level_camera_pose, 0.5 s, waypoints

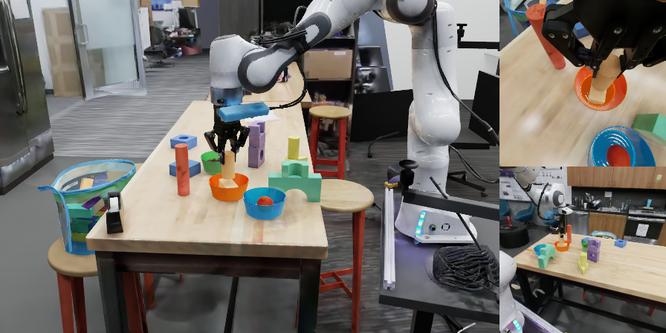R -62 452 1221, 0 100 0, 85 0 52, 32. Camera 569, 0 36 93, 100 0 0
R485613555500600500585500552032

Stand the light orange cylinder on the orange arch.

R485613555501600500586499552000
